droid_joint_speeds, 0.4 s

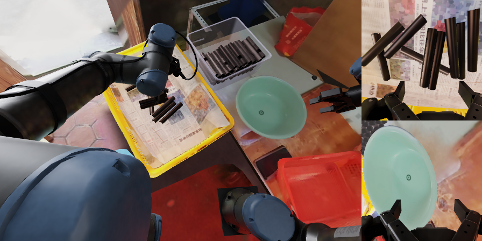R joints -132 -107 -103 -76 118 -33, 364 -584 137, 13 52 -85, -20 -82 -53, 88. L joints -101 -103 -113 -57 103 46, 472 86 103, -1 24 -97, -85 -52 -12, 87. Camera 79 0 752, 38 -5 -92, -6 -100 3

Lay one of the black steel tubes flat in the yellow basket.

[0.00, 0.00, 0.00, 0.00, 0.00, 0.00, 0.00, -0.05, -0.06, -0.01, 0.05, 0.07, 0.17, 0.00]
